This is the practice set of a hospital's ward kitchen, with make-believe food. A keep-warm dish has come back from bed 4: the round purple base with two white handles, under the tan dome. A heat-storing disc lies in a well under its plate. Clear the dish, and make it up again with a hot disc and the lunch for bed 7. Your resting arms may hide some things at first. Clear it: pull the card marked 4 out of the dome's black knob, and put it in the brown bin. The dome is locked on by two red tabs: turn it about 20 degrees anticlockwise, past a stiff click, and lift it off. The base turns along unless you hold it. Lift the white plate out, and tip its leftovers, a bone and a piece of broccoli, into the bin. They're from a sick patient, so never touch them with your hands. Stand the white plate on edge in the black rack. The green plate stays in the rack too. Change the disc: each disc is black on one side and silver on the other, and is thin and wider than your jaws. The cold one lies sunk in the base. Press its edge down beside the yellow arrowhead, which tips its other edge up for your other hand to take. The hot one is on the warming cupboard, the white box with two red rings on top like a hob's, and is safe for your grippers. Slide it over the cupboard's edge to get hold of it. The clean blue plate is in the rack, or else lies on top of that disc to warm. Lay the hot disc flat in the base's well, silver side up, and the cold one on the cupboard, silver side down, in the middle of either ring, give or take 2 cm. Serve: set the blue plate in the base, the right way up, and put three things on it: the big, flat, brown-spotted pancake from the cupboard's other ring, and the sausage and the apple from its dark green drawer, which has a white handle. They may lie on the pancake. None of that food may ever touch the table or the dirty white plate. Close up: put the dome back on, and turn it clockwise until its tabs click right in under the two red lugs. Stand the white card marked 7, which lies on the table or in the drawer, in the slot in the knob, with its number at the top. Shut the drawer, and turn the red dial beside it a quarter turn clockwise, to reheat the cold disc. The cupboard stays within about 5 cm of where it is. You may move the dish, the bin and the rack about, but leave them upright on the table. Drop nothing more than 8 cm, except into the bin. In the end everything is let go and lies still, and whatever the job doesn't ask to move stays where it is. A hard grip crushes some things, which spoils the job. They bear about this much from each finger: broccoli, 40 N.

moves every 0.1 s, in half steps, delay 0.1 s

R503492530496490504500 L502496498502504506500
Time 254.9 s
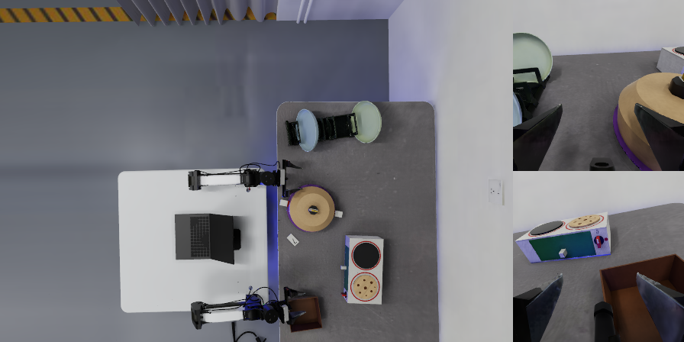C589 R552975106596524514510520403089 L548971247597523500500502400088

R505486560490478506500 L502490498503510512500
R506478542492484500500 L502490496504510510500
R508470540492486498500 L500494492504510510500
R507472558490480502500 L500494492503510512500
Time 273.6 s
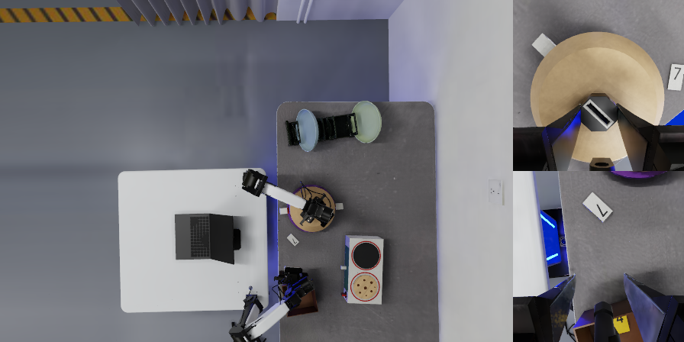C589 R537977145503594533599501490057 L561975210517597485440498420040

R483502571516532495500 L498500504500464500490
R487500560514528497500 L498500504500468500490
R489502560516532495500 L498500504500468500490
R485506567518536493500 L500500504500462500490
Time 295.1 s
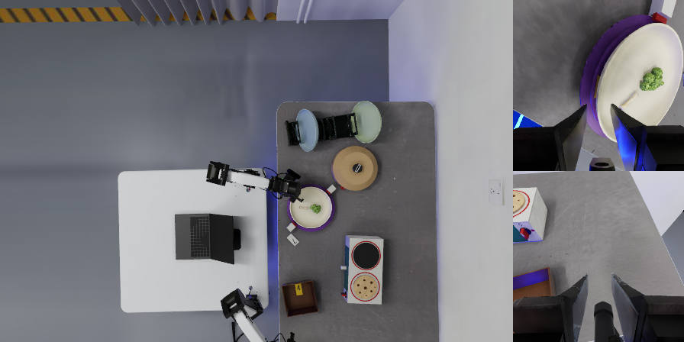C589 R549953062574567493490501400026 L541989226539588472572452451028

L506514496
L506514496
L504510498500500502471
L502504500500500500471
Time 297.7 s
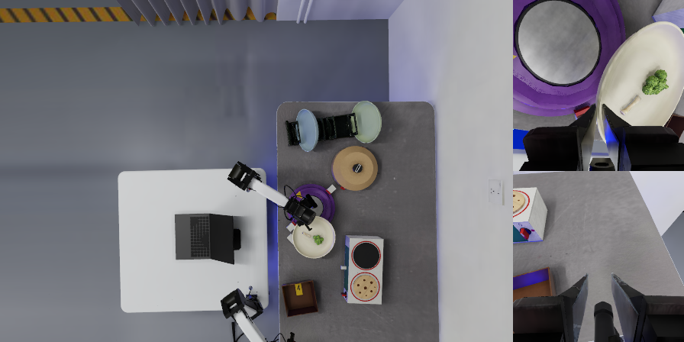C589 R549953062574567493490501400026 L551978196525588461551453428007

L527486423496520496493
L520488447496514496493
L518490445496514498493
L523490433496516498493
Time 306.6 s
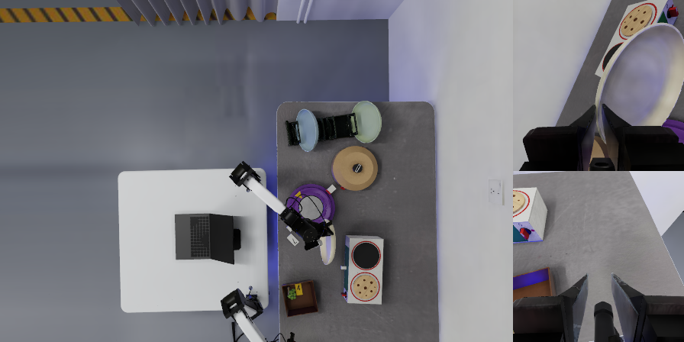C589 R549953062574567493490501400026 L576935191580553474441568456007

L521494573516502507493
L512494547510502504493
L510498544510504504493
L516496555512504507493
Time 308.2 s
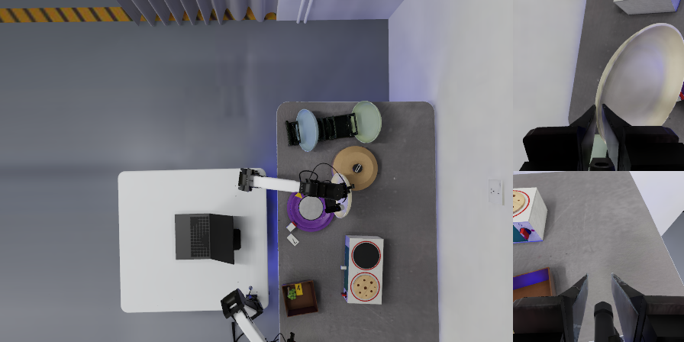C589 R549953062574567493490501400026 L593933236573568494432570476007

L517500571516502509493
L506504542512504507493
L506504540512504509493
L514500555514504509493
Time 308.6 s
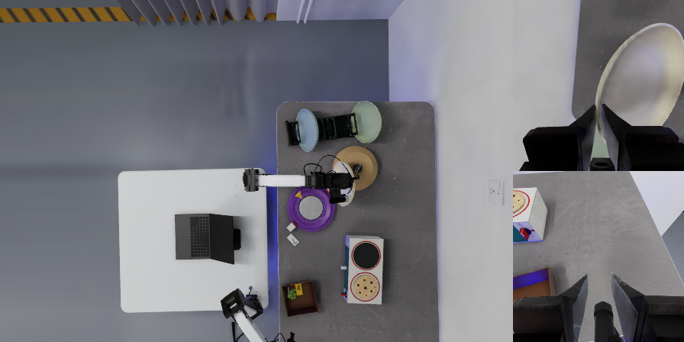C589 R549953062574567493490501400026 L596932248570572499429569483007

L517502573516502511493
L506506544512504509493
L504506540512504509493
L510502554516504511493
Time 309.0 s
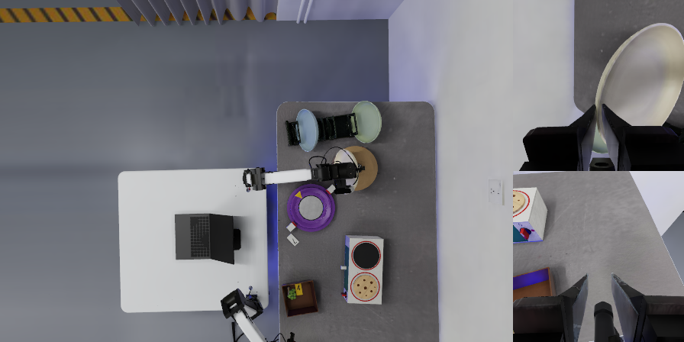C589 R549953062574567493490501400026 L600932259567574506427567489007

L515504573520502511493
L506508548514502511493
L504506546516502511493
L505504558519502513493
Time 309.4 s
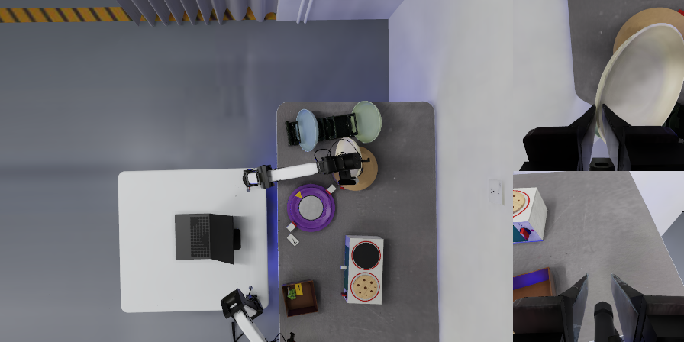C589 R549953062574567493490501400026 L603932270564576513424565496007

L509506574523500515493
L500510548515502513493
L490514546512502509493
L485516557510502508493
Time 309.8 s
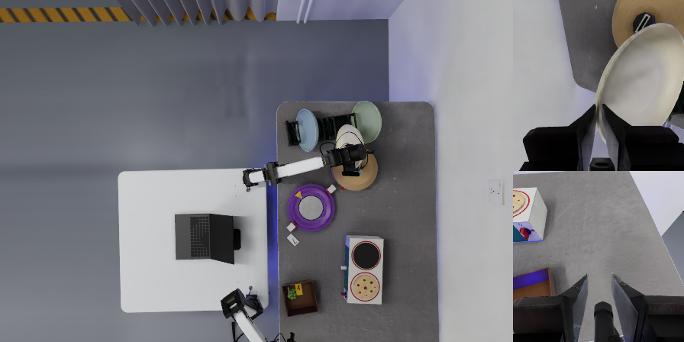C589 R549953062574567493490501400026 L605933282560577522421561502007

L487514560510502506493
L486518555504502504493
L484520547
L484518543
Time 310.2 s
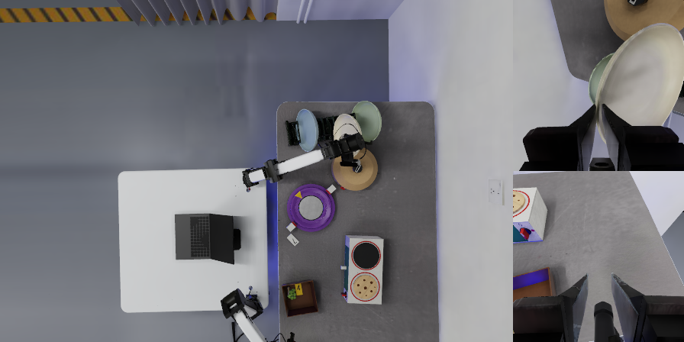C589 R549953062574567493490501400026 L602936294558578525419559504007

L489508526
L491506518
L491510516
L489512520
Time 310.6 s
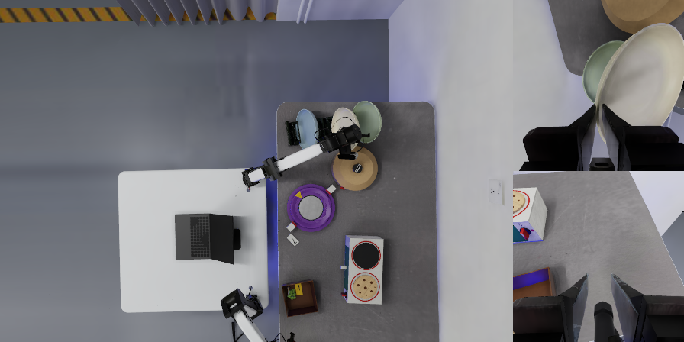C589 R549953062574567493490501400026 L601937299558578525419559504007

L489510518
L491508512
L494506510
L494506508
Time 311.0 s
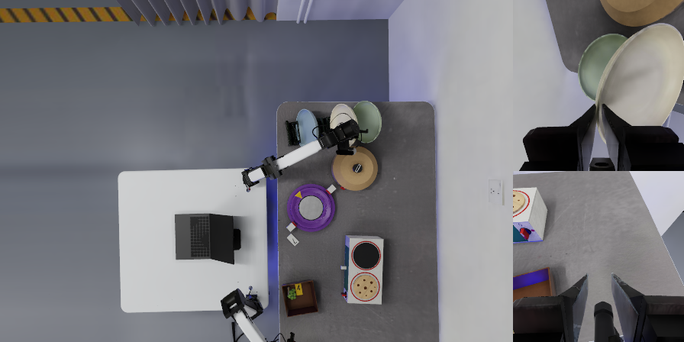C589 R549953062574567493490501400026 L600938303558577525419559504007

L494508510
L494510508
L496510504
L496508498
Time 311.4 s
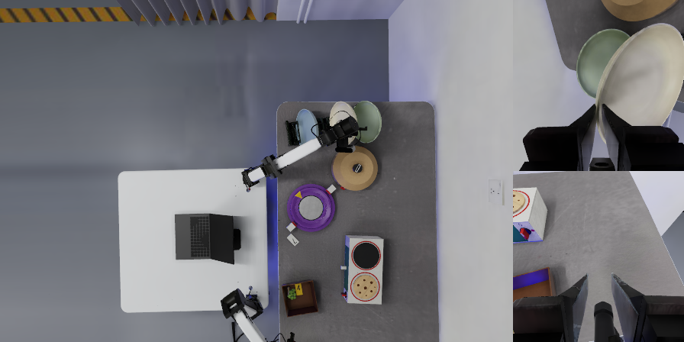C589 R549953062574567493490501400026 L599939306558577526419559504007

L498506496
L496504496
L496504496
L496504496
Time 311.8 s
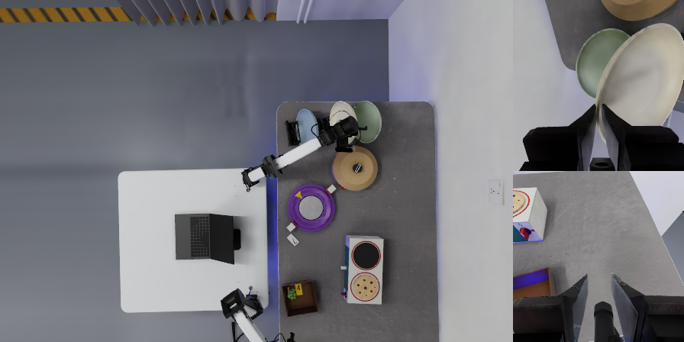C589 R549953062574567493490501400026 L599939306558577525420559504007

L496504496
L498504498
L498502498
hold
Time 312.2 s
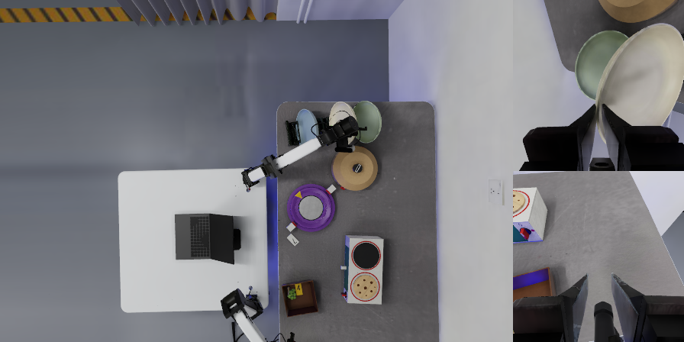C589 R549953062574567493490501400026 L599939306558578524419559505007

hold
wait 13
R519502523
R540504546500498500500
R538506542
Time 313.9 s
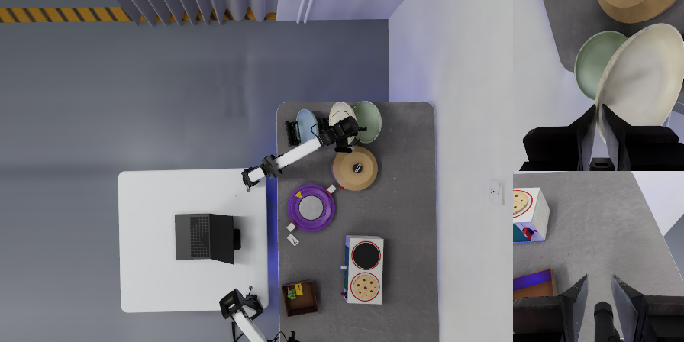C589 R552953065574567494492500400026 L599940306558578524419558505007

R538506538500504500500
R544506544500502500500
R550506548
R531504527
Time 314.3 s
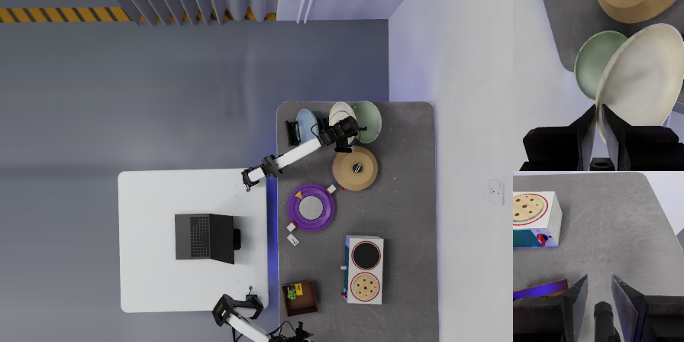C589 R560954075574567497495500400026 L599940306558578524419558505007

R531504525500504500500
R542504540
R552504550
R535496528
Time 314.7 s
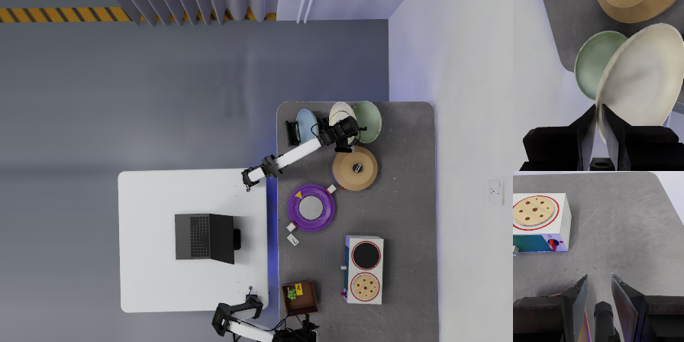C589 R568956084573568498497501400026 L599940306558578524419558505007

R535494526498504496500
R544494538498502498500
R554498550500500498500
R537496528
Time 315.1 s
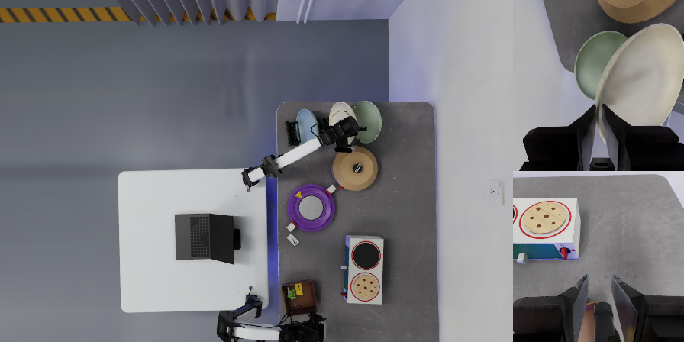C589 R576956093573569499498500400026 L599940306558578524419558505007

R537494528
R546494540498502496500
R554496552
R535496530
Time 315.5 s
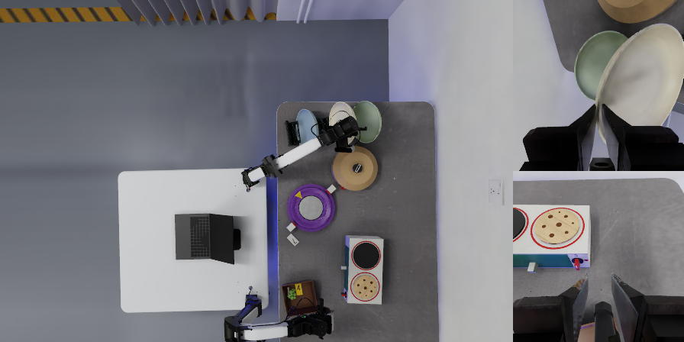C589 R584957102573569500500500400026 L599940306558578524419558505007

R535494528500502496500
R544496538
R556496552500500498500
R537498532
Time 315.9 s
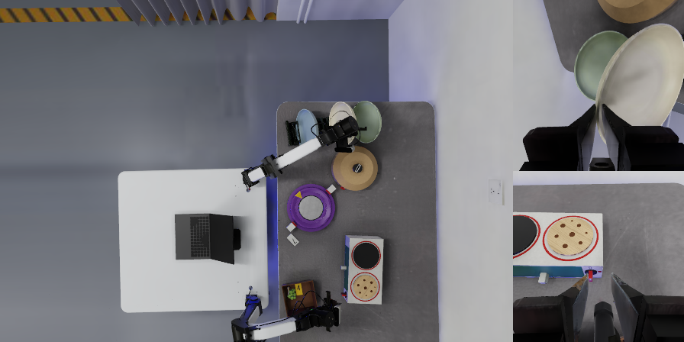C589 R591957109573569501501501400026 L599940306558578524419558505007

R535496530498502498500
R544496540
R552502552498500498500
R535500530
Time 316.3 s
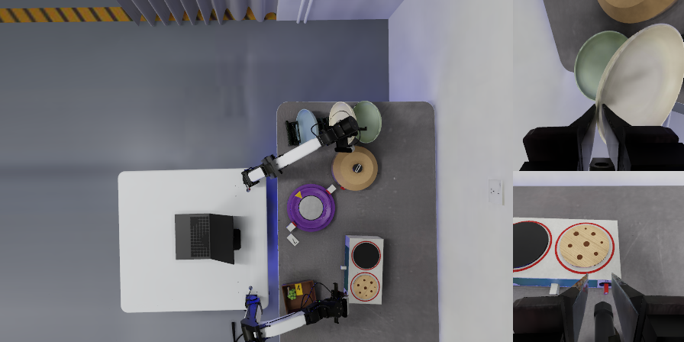C589 R600958119572569502503500400026 L599940306558578524419558505007

R535498530500502498500
R544498540
R552504554498500498500
R533504531
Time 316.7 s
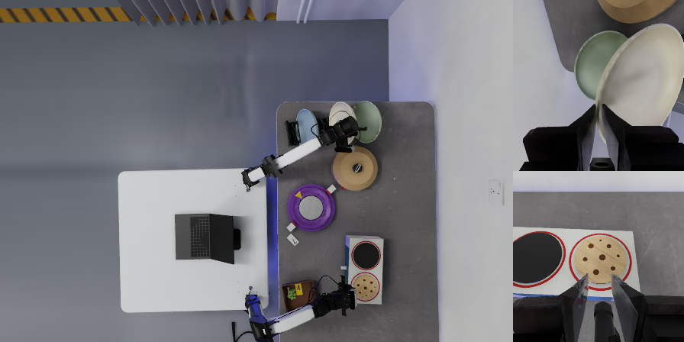C589 R607958126573568503504501400026 L599940306558578524419558505007

R533504529498500500500
R544502538
R550508552498500500500
R531510531
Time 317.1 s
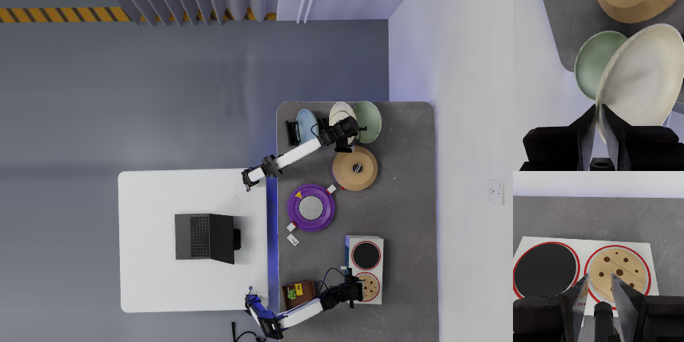C589 R616958136573568505506501400026 L599940306558578524419558505007

R533508529498500500500
R544506540
R550512552498500500500
R529514533
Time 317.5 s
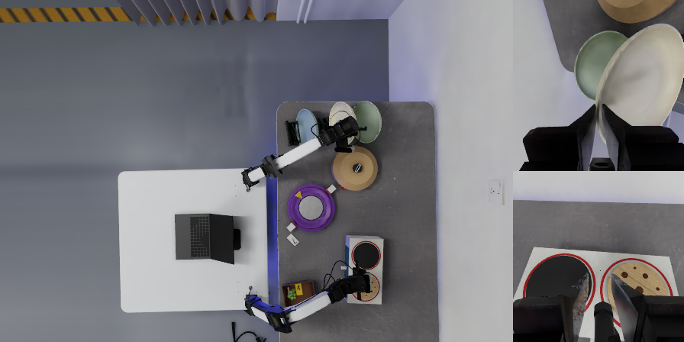C589 R623959145573568507508501400026 L599940306558578524419558505007

R531516529498500502500
R542514538
R546520546498498502500
R529520531
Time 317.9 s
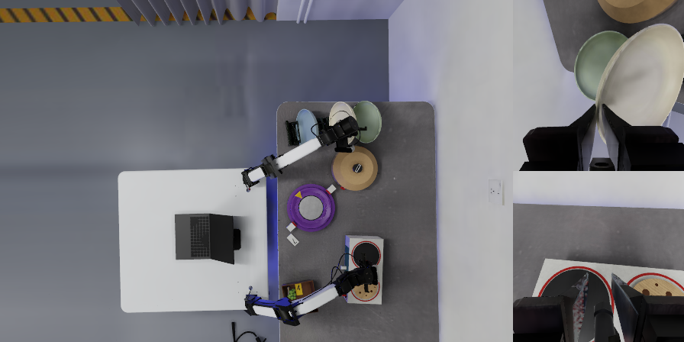C589 R630960151573568508510501400026 L599940306558578524419558505007

R523520523
R523520523498500502500
R521524523
R517524519496498502500
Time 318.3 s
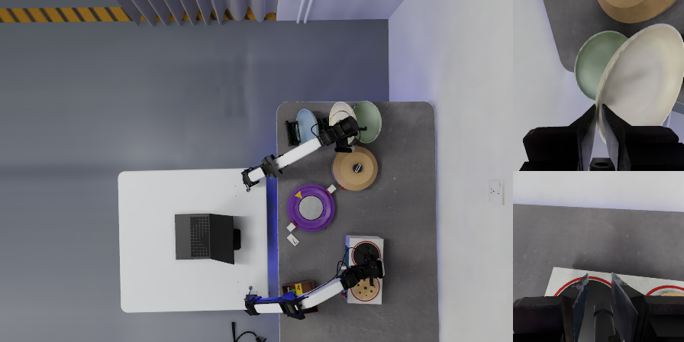C589 R635962157573568509511501401026 L599940306558578524419558505007

R515518515
R513516513
R510516510
R510516508
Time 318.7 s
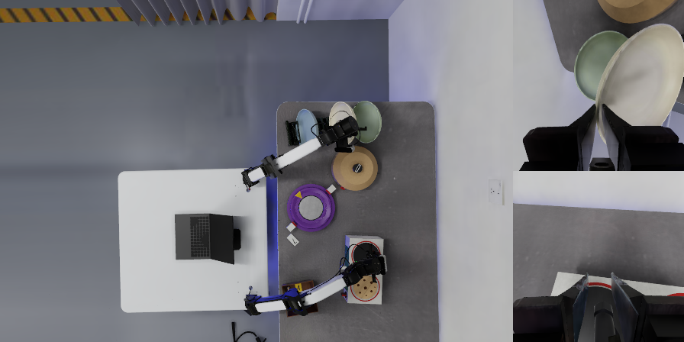C589 R638964160573568510512501401026 L599940306558578524419558505007

R510516508
R510518508498500502500
R506516504
R502514500
